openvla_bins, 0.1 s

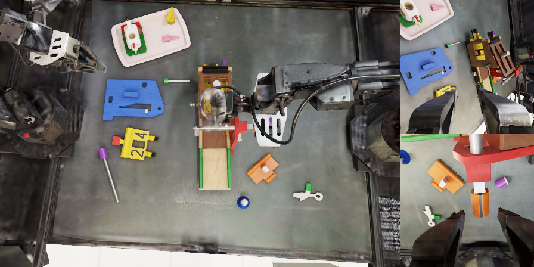R 144 -21 707, 6 26 96, 6 -96 26, 36. L -223 -141 678, 66 16 73, 73 9 -68, 29. Camera 863, 0 -25 -97

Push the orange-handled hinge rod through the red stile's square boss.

138 127 123 128 121 130 145 128 128 128 129 129 128 118
